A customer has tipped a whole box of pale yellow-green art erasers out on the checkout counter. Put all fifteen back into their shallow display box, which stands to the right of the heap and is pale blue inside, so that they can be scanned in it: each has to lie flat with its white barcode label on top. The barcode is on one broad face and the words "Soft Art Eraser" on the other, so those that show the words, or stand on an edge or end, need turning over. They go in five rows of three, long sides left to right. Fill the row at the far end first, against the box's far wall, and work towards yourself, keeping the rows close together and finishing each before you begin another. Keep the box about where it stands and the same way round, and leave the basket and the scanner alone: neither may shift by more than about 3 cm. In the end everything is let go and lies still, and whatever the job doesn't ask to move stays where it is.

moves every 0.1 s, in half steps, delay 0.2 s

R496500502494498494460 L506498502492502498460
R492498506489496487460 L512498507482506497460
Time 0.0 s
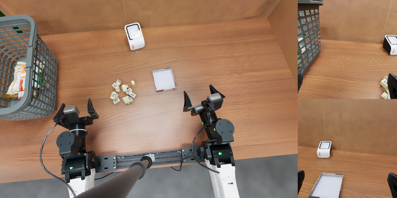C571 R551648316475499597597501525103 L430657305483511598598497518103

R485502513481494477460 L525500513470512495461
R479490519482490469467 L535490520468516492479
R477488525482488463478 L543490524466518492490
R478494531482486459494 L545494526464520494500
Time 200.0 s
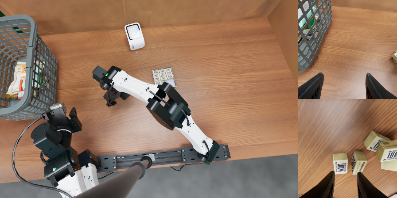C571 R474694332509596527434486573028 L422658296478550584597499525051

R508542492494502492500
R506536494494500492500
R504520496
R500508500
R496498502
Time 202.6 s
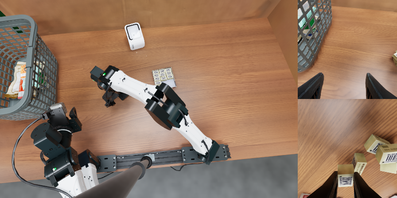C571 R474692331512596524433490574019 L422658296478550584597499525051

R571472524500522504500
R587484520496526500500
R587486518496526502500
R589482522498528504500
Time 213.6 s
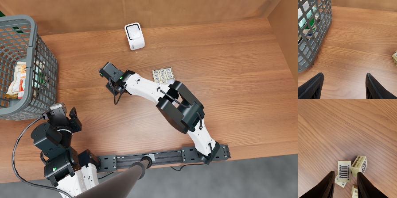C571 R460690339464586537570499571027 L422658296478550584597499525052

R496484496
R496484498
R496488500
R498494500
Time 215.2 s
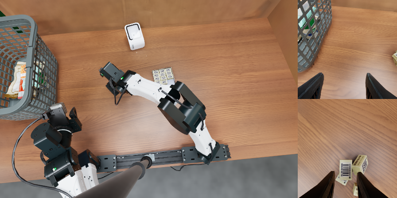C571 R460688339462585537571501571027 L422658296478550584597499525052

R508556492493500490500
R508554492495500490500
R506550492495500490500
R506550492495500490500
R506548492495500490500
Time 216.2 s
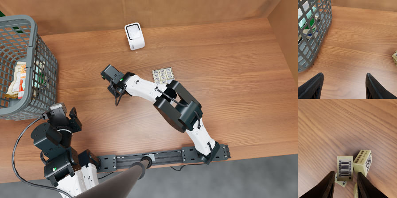C571 R461696337466588533571500571027 L422658296478550584597499525052

R498496502
R498496502
R496494504
R496494504
R496494504
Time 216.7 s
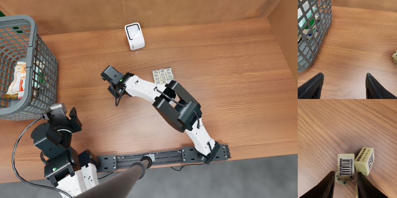C571 R461696337467588533570500571027 L422658296478550584597499525052

R498494504
R498496502
hold
hold
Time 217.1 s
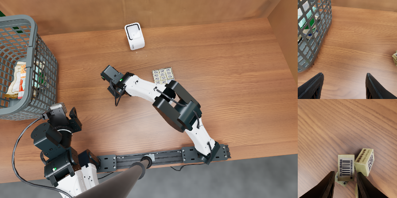C571 R461696337466588533570500571027 L422658296478550584597499525052

hold
hold
R500500500502500500485
R500500500502500500485
R500500500500500500493
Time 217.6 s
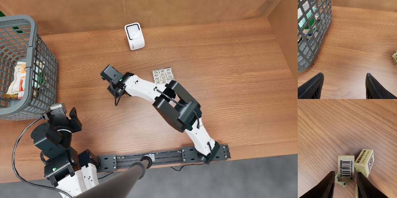C571 R461696337466588533570500571020 L422658296478550584597499525052

R502500502500500500494
R502500502502500500494
R502500502502500500494
R498470506504500504504 L504500504494502494500
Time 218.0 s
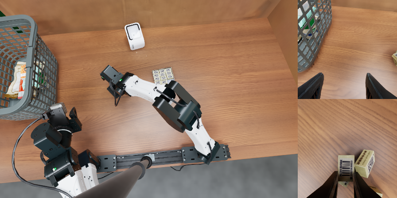C571 R460696337466588533570500571019 L422658296478550584597499525052

R494442508506500508500 L510500508491502488500
R487418511507500510500 L513498511487504483500
R490388509509498512500 L523494519483504475493
R492362508509498512500 L529494527482504469493
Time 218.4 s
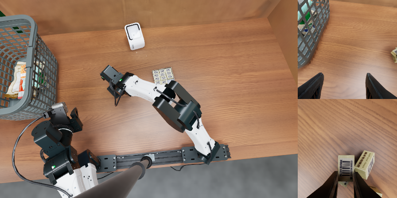C571 R461695337467589533570500571019 L423661297483557581597495524052

R492380506509498512500 L523494523485502475500
R507386514508490508500 L525498527485500475500
R529400515502480500500 L534500534481502475500
R527414513502478500500 L528500531483502479500
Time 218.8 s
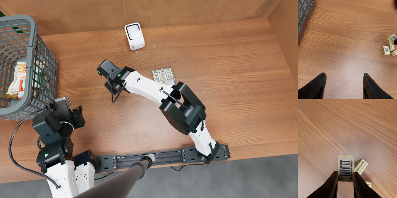C571 R460682337466587534570500571019 L428663300495567574596484521045

R543426520504476502500 L522502531483498481500
R564446511500474500500 L522498531483498483500
R580462504496470496500 L528500537481500483500
R566474497496474498500 L519496529487498489500
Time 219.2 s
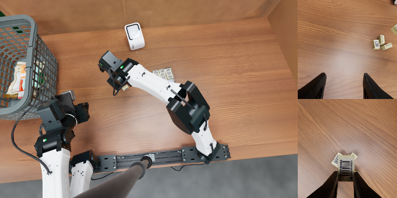C571 R467676339468590530563497577019 L435666304507576564595475520045

R568486495496474498490 L519498529487496489500
R575494492494472498490 L524502533483496489500
R590494494492472498504 L530502542481498489500
R572488498496476500500 L520500533484496491500
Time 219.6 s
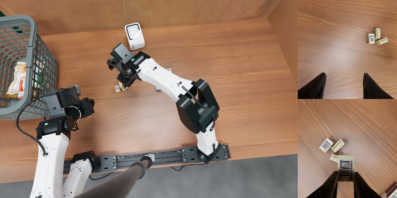C571 R479676340469592524555497583019 L440669308514583554593470521045

R568488495496474502500 L522502533482494493500
R573490492496470504490 L528502539480494493500
R586494492494470504490 L534508546476496493500
R570490493496474504504 L522506537482494495500
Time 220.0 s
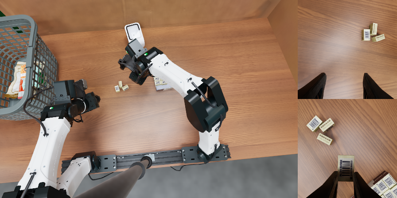C571 R491678342471594518547498588019 L445672313520588542591468524045

R565488491498472506500 L524506539482492497500
R569490489498470508500 L530508542480492499500
R582492492496468510500 L538514548476492499500
R564488493498474510490 L526510537482492499500
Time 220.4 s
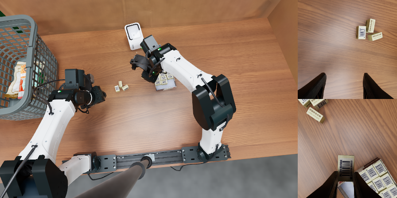C571 R503679343471595512538500592019 L451675317523593530590468529045

R558492493499472512490 L526510539484492501500
R561498489497470514504 L530510544482492501500
R577506490495468514500 L538516550478492503500
R560504493497472514500 L526514539484492503500
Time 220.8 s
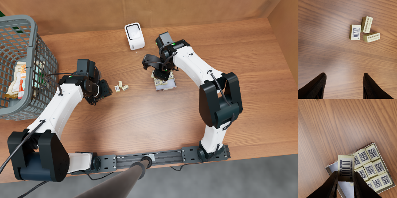C571 R515681345469595506529503596019 L457678322524595518589471534045

R555518491499470516490 L528514539486492505500
R553532487497468518490 L530514542484492505500
R563546485495468518504 L536520548480492505500
R551544485493472516500 L526518539484492505500
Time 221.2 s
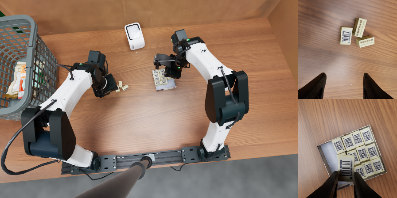C571 R526682347464593504518503598019 L463681328523597508589476539045

R531536482495470518500 L526520537486490507500
R515528483499468520500 L526518537488490507500
R511524485501470520490 L526520539488492507500
R509520484499474518490 L520520531488492507500
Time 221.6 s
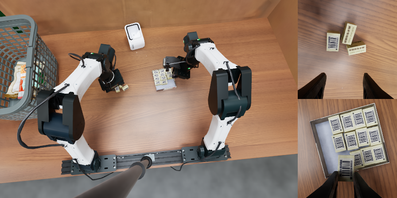C571 R534688347461592499505504600019 L469685333521598498588482543045

R507516484499478516504 L515518529492494508500
R503510488499484514500 L509512522496494506500
R496502494501488514500 L505510520496494506500
R490498498503488514500 L503510518492492508500
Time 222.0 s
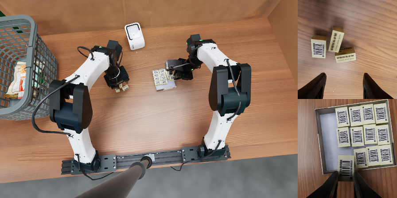C571 R536691346458591495494502600019 L472687336519598493588486546045

R486498501505488514490 L505514520492490508500
R484498503505486514504 L507518520490490507500
R484496501505488514500 L503516518492490508500
R486496503503490512500 L501514516494492508500
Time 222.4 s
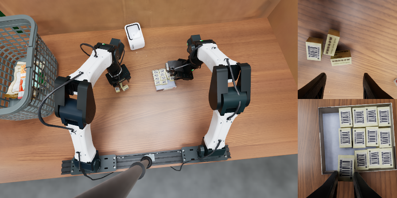C571 R535691346456590495489500599019 L474688338518598488586490550045

R488494503503494512490 L500512510496492508500
R488494501501496510490 L500508508498496506500
R490494500501498510504 L498508508500496506500
R490494501501498510500 L498506508
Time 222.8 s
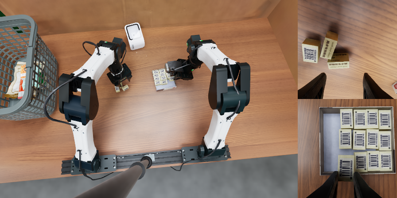C571 R535692347456589495486499599019 L474690339517598486584493553045

R492496500500498508500 L498506508
R494496498500498506500 L498506508
R496498500500500504490 L498506506
L498504504
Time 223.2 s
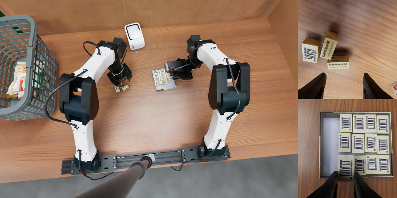C571 R534691347452588495484498599019 L474690339516598486584494554045

R502500500498500500504
hold
hold
R502500500500502498490
